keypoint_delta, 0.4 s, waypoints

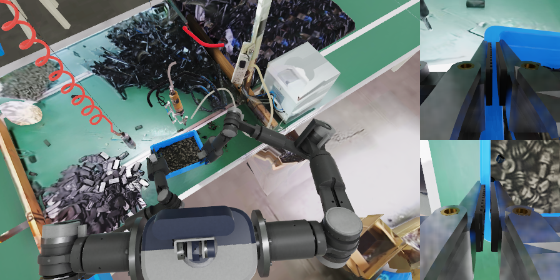R -50 1185 351, -34 94 -6, -39 -9 92, 4. L -284 1185 399, -31 61 73, 91 -4 42, 4. Camera 1282, -1 93 36, 100 1 0

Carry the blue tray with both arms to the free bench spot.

R501503487499500503502501494 L501503486495500497503500500
